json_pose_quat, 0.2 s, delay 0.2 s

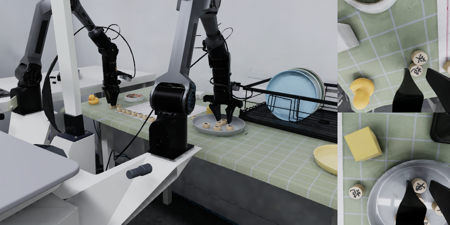R 389 -262 22, 20 -1 -98, -4 -100 0, 38. L 314 222 28, 0 0 -100, -42 -91 0, 33. Camera -567 -676 372, 79 54 -30, 57 -82 0
{"right": {"position": [0.389, -0.262, 0.022], "rotation": [0.004, 0.995, -0.021, 0.102], "gripper": 0.038}, "left": {"position": [0.314, 0.222, 0.028], "rotation": [0.001, -0.977, 0.214, 0.002], "gripper": 0.033}}

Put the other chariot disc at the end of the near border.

{"right": {"position": [0.389, -0.262, 0.021], "rotation": [0.004, 0.994, -0.021, 0.104], "gripper": 0.016}, "left": {"gripper": 0.032}}
